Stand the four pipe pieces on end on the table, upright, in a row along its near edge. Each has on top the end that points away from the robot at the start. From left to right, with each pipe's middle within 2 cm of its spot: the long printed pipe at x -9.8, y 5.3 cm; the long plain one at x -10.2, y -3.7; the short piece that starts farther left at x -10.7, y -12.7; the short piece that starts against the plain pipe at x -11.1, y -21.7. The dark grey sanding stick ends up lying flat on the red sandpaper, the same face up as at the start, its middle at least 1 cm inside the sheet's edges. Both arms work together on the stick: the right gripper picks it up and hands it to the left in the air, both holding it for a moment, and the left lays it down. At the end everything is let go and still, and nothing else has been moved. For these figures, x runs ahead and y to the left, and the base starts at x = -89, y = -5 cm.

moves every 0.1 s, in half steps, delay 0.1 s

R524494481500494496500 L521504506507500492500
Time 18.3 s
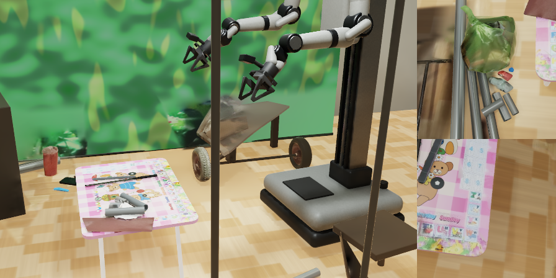C520 R481605762427566484463481591089e594551795 L533606633437567461464520591089e637552685

R544484463500488494500 L539504509512500485500
R557484451499484491500 L554508510516498480500
R541494471498490493500 L538506502509498487500
R540494475500490494500 L536506507511500487500
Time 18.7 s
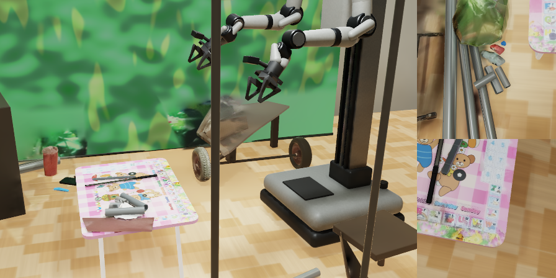C520 R488602756431569479457483589089e597552797 L539607634444575466465516592089e640552684

R550488464499488491500 L547506512515500482500
R560484450498484489500 L557508509517498479500
R540492468498490493500 L536504505509498486500
R539492472500490494500 L536504507511500487500
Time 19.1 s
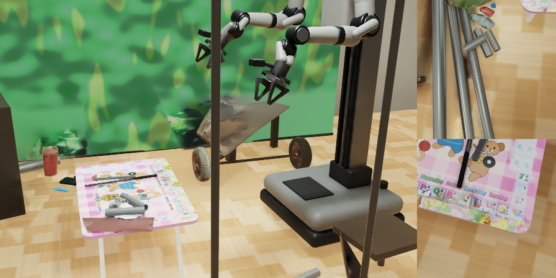C520 R498599749437573473449488585089e600553799 L548609636453584473465510593089e643552683

R550490464501486492500 L546506513515500484500
R562484449497484490500 L557506509516498480500
R539490470498490493500e513504501 L536504507509500486500
R539492472500490494500 L534504507509500486500
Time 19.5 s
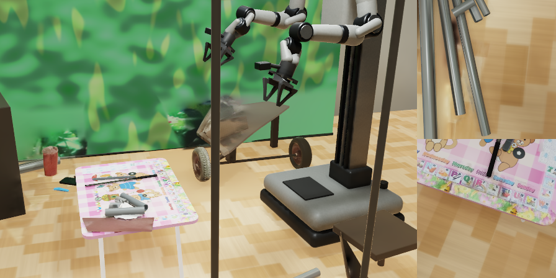C520 R507597741445577468442492581089e602554800 L557611639462591481466505594089e645551681

R548488463501488492500 L545504511515500482500
R557484451497484490500 L551504511516500480500
R537488471498490495500 L535498503509500488500
R531492475500492496500 L513494501
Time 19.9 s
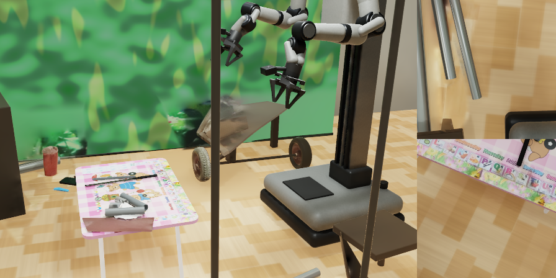C520 R515595735451579464436496577089e603554800 L564613641472595490466500594089e646551680

R535494477500492496500 L504494500
R533492476500492496500 L504496501
R524492481499494497500 L504496501
R521494484499494497500 L504496501
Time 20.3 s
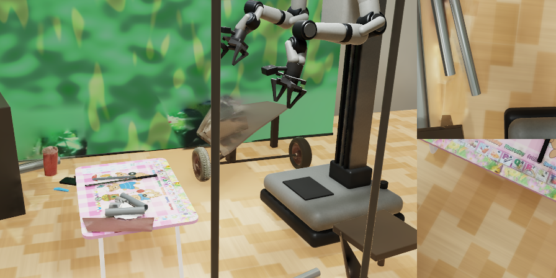C520 R520595731455581462433498574089e604554800 L564613641472595490466500594089e647551679

R516492487 L504496501
R515496489501496498500
R516496487
R515494489501496498500
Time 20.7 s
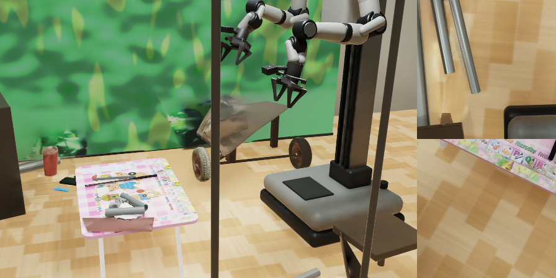C520 R523594729458582461431500573089e604554799 L565612641472596490466500594089e647550679

R512492490 Le501492487
R508494490500496500500 Le501492485
R505494493e493496506 L498500493
R503496497 L495502496
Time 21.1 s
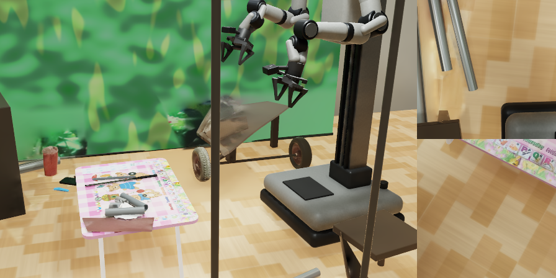C520 R526594728460583460430501571089e604554799 L566612642473596491466499594089e647550678

L496500499
hold
L495500502
L495500502
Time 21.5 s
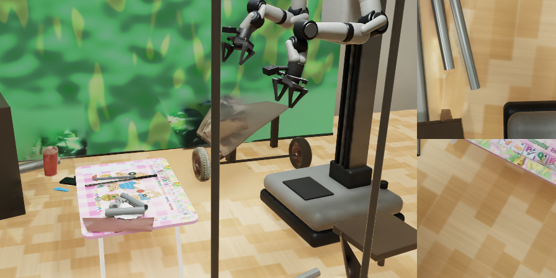C520 R526594728461583460430501571089e604554799 L566613642474596491466500594089e647550678

hold
hold
B505499499
B510499498
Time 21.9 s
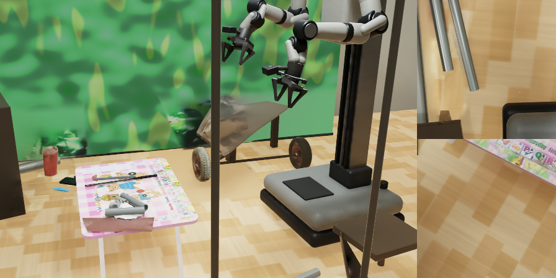C520 R526594728460583460430501571089e604554800 L565613642473596491466499594089e647550677

B515499496
B518498496
B519498495
B519497495
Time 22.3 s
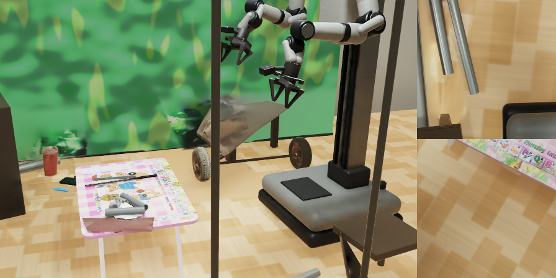C520 R523594727460583460430501571089e601554799 L562613641473596491466499594089e644550676

B519497495
B519497495
B519497495
B519497496
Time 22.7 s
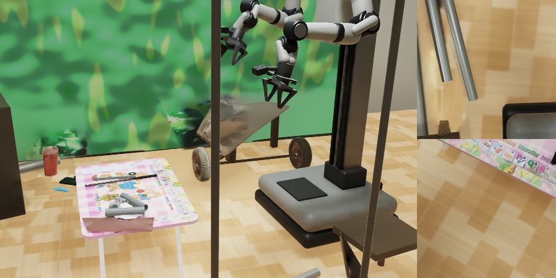C520 R518594727460583460431501572089e597554798 L556613640473596491467499594089e639550675

B519497496
B519497495
B519498495
B519498495
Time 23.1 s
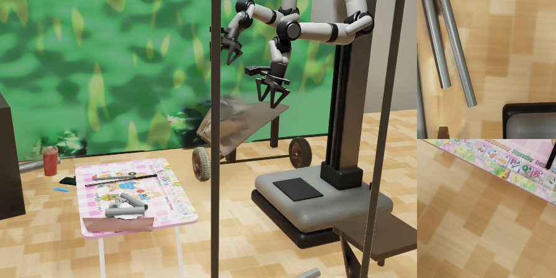C520 R513594727459583461431501573089e593554797 L550613640473596491468499595089e633550674

B519498495
B519497496
B519497496
B520497495
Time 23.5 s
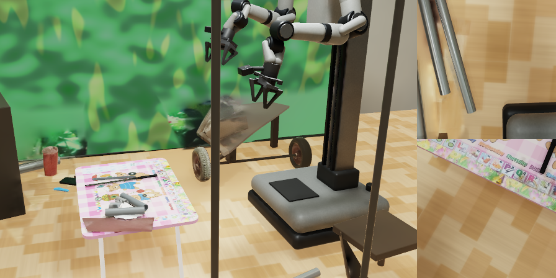C520 R509594727459583461432501573089e588554797 L545613640473596492469499595089e628550673

B520497495
B520497495
B519497495
B519498495
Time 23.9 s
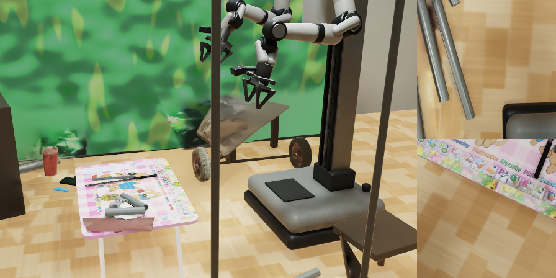C520 R503594727459583462433501574089e583554796 L538613640472596492470499595089e621550672

B519498496
B519498496
B519497496
B519497495
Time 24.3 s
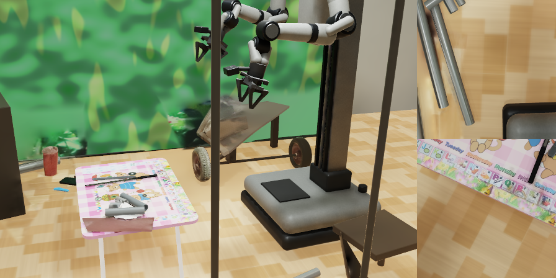C520 R499594727458583462433501575089e580554795 L533613639472596492471499596089e617550671

B519497495
B519497495
B519497495
B519498495
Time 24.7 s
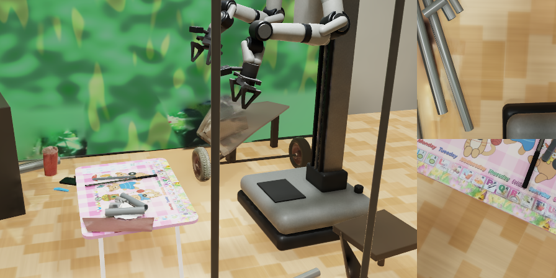C520 R494594728458583462434501575089e576554795 L527613639472596492472499596089e611550670

B519498495
B519498496
B519497496
B519497495
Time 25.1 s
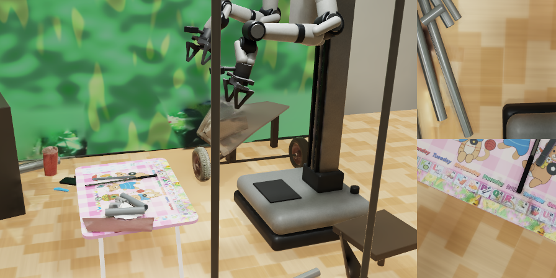C520 R489594728457583463435501576089e571554794 L521613639472596493473499596089e606550669

B520497495
B520497495
B520497495
B519498495
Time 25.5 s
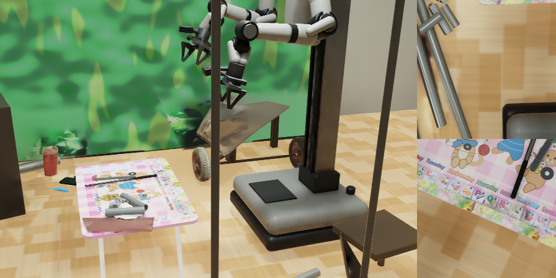C520 R483594728457583463436501577089e566554794 L514613639472596493474499597089e599550668

B519498496
B519498496
B519497495
B519497495
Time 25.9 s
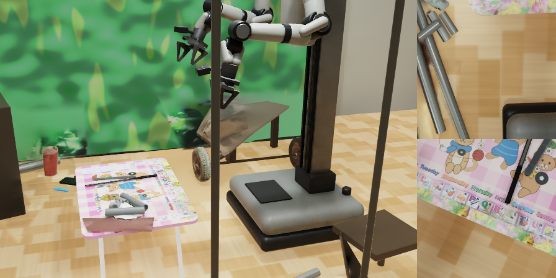C520 R478594729457583464437501577089e562554793 L509613639472596493475499597089e594550667

B519497495
B519497495
B519497496
B519498496
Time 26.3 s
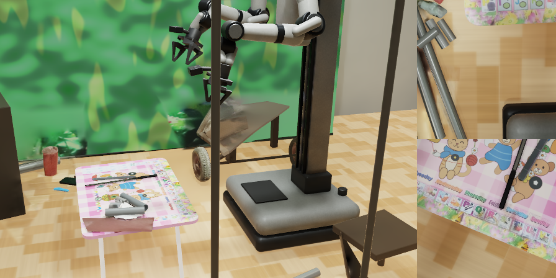C520 R474594729456583464437501578089e558554793 L504613639472596494476499597089e589550667

B519498495
B519498495
B520497495
B520497495
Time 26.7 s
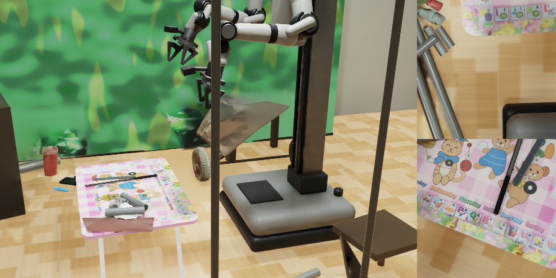C520 R469594729456583465438501579089e554554792 L498613640472596494477499597089e583550666

B520497496
B519497496
B519498495
B519498495
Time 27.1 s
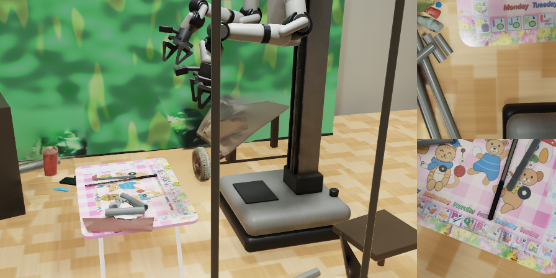C520 R463594730456583465439501579089e549554792 L491613640472596494478499598089e577550665

B519498495
B519497495
B519497495
B519497495
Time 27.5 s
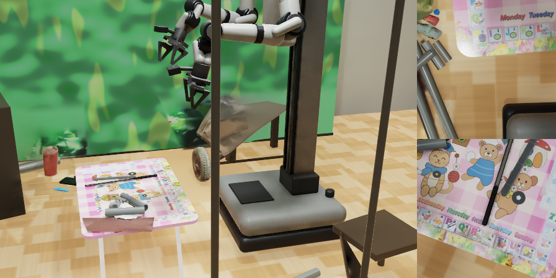C520 R459594731455583466440501580089e546554792 L486613640472596494479499598089e572550665

B520497496
B520498496
B520498495
B519498495
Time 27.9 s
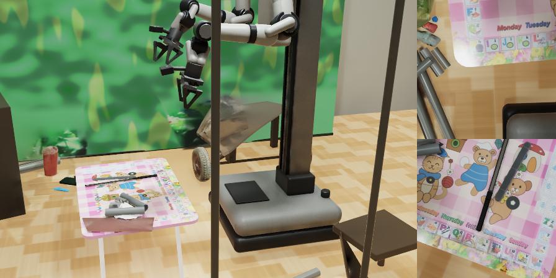C520 R454594731455583466440501580089e541554792 L480613641472596495480499598089e567550664

B519497495
B519497495
B519497496
B519497495
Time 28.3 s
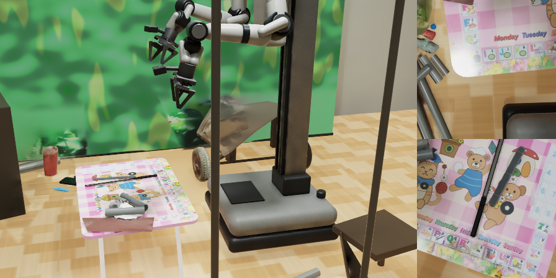C520 R449594732455583466441501581089e537554791 L474613641472596495481499598089e561550664

B519498495
B519498495
B519498495
B520497496
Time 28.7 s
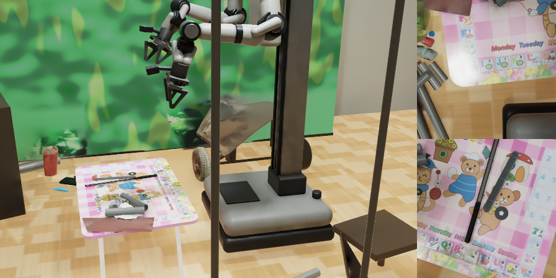C520 R444594733454583467442501582089e533554791 L469613642472596495482499598089e555550664

B520497496
B520497496
B519498495
B519498495
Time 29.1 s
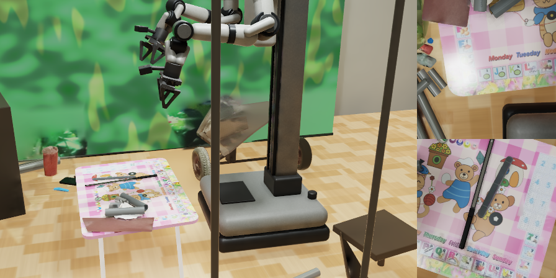C520 R439594734454583467443501582089e528554791 L463613642472596496483499598089e550550663

B519498495
B519497495
B519497495
B519497496
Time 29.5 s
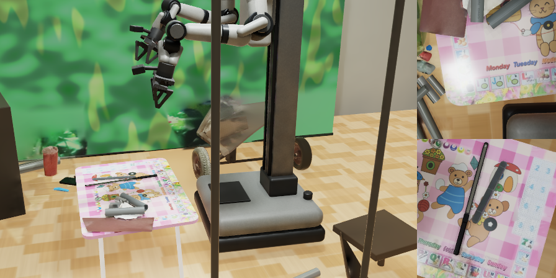C520 R435594734454583468444501583089e524554791 L457613643472596496484499599089e544550663

B519498496
B519498495
B520498495
B520497495
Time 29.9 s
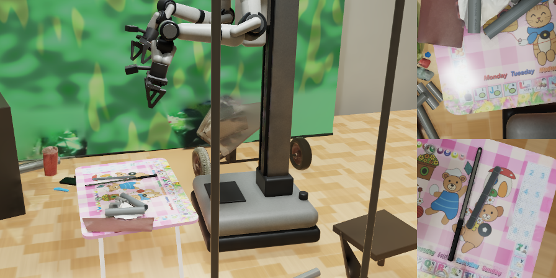C520 R429594735453583468445501583089e519554791 L451613643472596496485499599089e538550663

B520497495
B519497496
B519498496
B519498495
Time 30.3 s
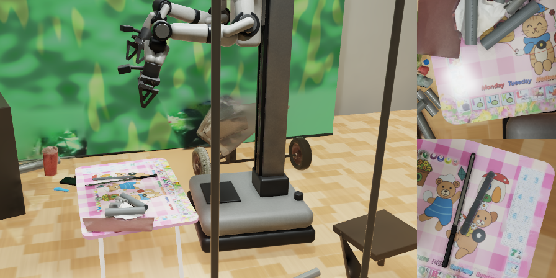C520 R425594736453583469445501584089e515554791 L445613644472596496486499599089e533550663

B519498495
B519497495
B519497495
B520497495
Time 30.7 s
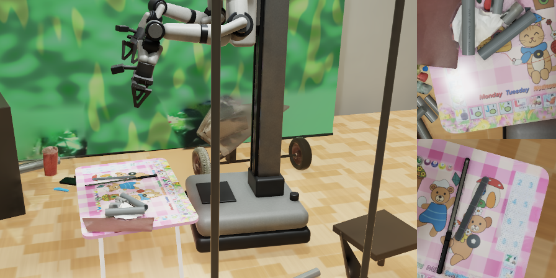C520 R420594737453583469446501584089e511554791 L440613645471596497487499599089e527550663

B520498496
B520498496
B519498495
B519497495
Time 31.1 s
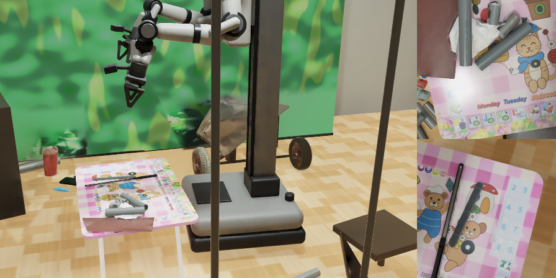C520 R415594738452583470447501585089e507554791 L434613646471596497488499599089e522550663

B519497495
B519497495
B519498496
B519498496
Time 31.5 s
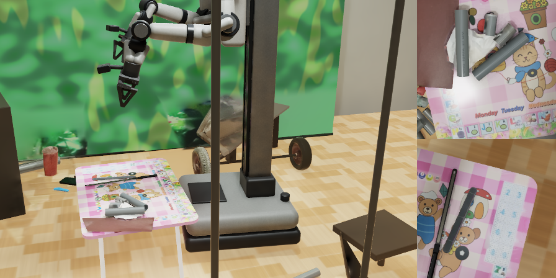C520 R410594740452583470448501586089e502554792 L427613647471596497489499599089e515550663

B519498495
B520498495
B515498497
B510498498
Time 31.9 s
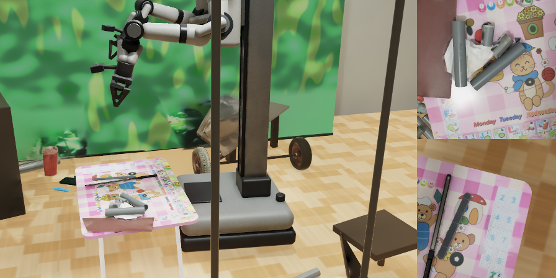C520 R406594741452583471449501586089e499554792 L422613648471596498490499599089e511550663

B505499499
hold
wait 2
R500514502e502514500 L500514500e500514500
R500528502e500528500 L500528500e500528500
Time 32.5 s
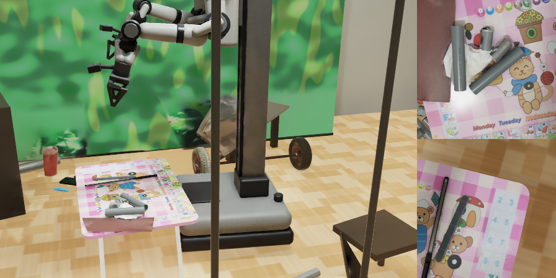C520 R404594741452583471449501586089e497554792 L421613648471596498490499599089e509550663

R500540500e500540500 L500540500e500540500
R500544498e500544500 L500544500e500544500
R500546500e500544500 L500544500e500544500
R500546500e500544500 L500544500e500544500
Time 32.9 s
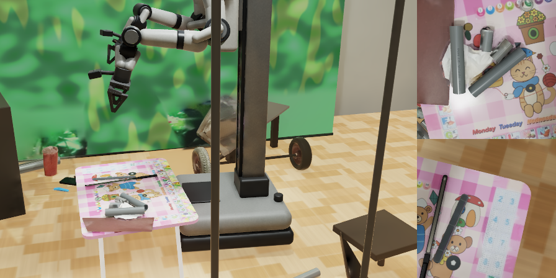C520 R404599741452582471449501586089e497560792 L421618648471596498490499599089e509555663

R500546500e500544500 L500544500e500544500
R500546500e500544500 L500544500e500544500
R500546500e500544500 L500544500e500544500
R500544500e500546500 L500544500e500544500
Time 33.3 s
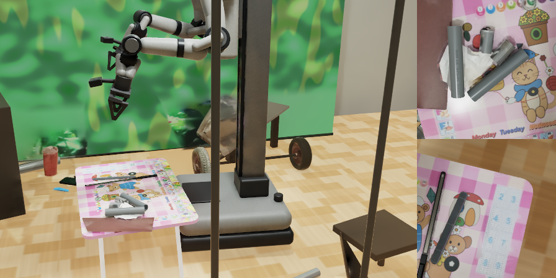C520 R404606741452582471449501586089e497567792 L421625648471596498490499599089e509562663

R500544500e502546500 L500544500e500544500
R500544500e500546500 L500544500e500544500
R500546500e500544500 L500544500e500544500
R500546500e500544500 L500544500e500544500
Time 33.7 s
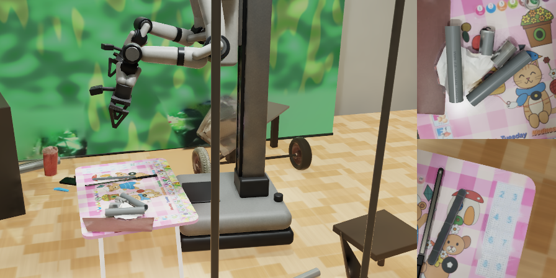C520 R404613741452582471449501586089e497574792 L421632648471596498490499599089e509569663

R500544500e500544500 L500544500e500544500
R500544500e500546500 L500544500e500544500
R500544500e500546500 L500544500e500544500
R500544500e500546500 L500544500e500544500
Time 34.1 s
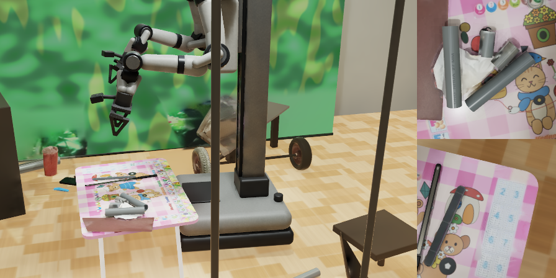C520 R404620741452582471449501586089e497581792 L421639648471596498490499599089e509576663

R500546498e502544500 L500544500e500544500
R500546498e500544500 L500544500e500544500
R500544500e500544500 L500544500e500544500
R500544500e500546500 L500544500e500544500
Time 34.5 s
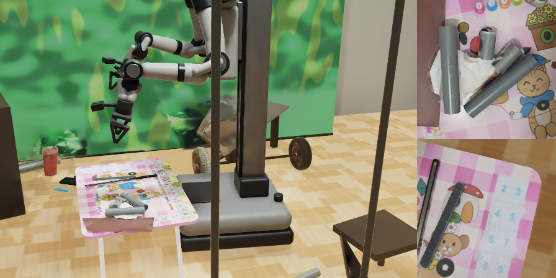C520 R404627741452582471449501586089e497588792 L421646648471596498490499599089e509583663

R500544500e500546500 L500544500e500544500
R500544500e502544500 L500544500e500544500
R500544500e500544500 L500544500e500544500
R500544500e500544500 L500544500e500544500
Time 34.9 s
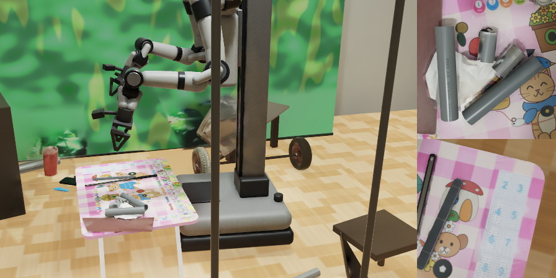C520 R404634741452582471449501586089e497595792 L421653648471596498490499599089e509590663

R500546500e500546500 L500544500e500544500
R500546500e500546500 L500544500e500544500
R500544500e500546500 L500544500e500544500
R500544500e502544500 L500544500e500544500
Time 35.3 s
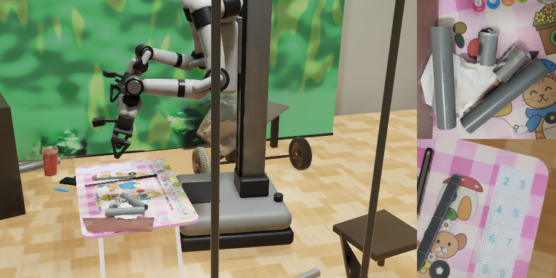C520 R404641741452582471449501586089e497602792 L421660648471596498490499599089e509597663

R500544498e500544500 L500544500e500544500
R500546498e500544500 L500544500e500544500
R500544500e502546500 L500544500e500544500
R500544500e502546500 L500544500e500544500
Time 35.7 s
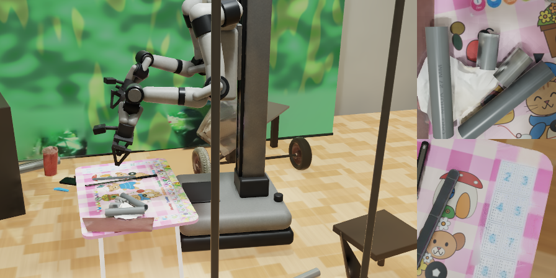C520 R404648741452582471449501586089e497609792 L421667648471596498490499599089e509604663

R500544500e500544500 L500544500e500544500
R500544500e500544500 L500544498e500544500
R500546500e500544500 L500544500e500544500
R500546500e500546500 L500544498e500544500
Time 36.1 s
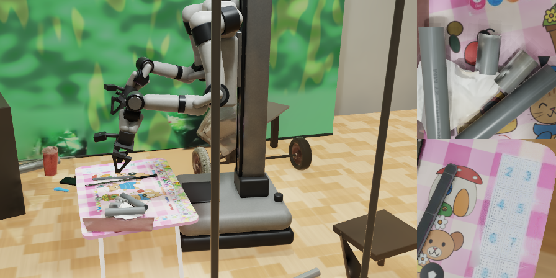C520 R404655741452582471449501586089e497616792 L421674648471596498490499599089e509611663

R502544498e500546500 L500544498e500544500
R500544498e500546500 L500544498e500544500
R500546500e500544500 L502544498e500544500
R500544500e502544500 L502544498e500544500
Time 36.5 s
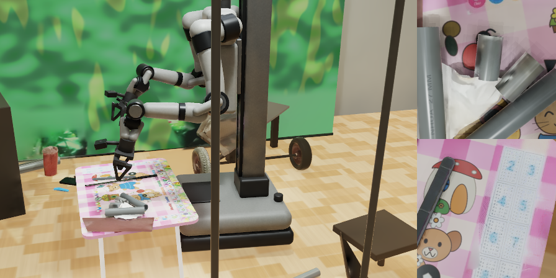C520 R404662741452582471449501586089e497623792 L421681648471596498490499599089e509618663

R500544500e500544500 L500544498e498544500
R500544500e500546500 L500544500e498544500
R500544500e500546500 L500544498e498544500
R500544500e500546500 L500544500e498544500
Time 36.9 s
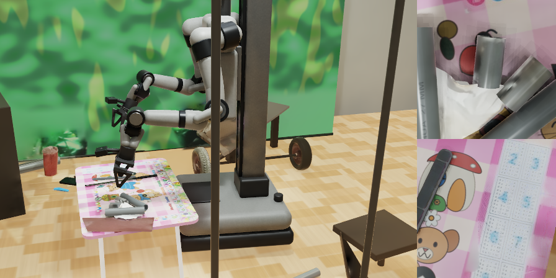C520 R404669741452582471449501586089e497630792 L421688648471596498490499599089e509625663

R500546500e502546500 L500544498e498544500
R500546500e500544500 L500544498e500544500
R500546500e500544500 L500544498e500544500
R500532500e500532500 L500532500e500532500
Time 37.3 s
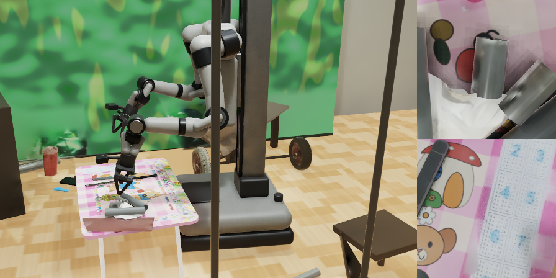C520 R404676741452582471449501586089e497636792 L421695648471596498490499599089e509632663

R500520500e500522500 L500520498e500520500
R500512500e502512500 L500510498e500512500
R500510500e500512500 L500508498e500510498
R500508498e500512500 L500508500e500512498
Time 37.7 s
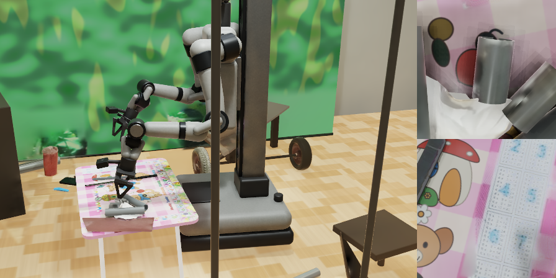C520 R404679741451582471449500586089e497640792 L421698647472596497490500599089e509635663

R500508498e498514500 L498508500e498514498
R500510500e500514500 L500510500e498514500
R500508498e500510500 L500508500e498510500
R500508498e500510500 L500506498e498510498
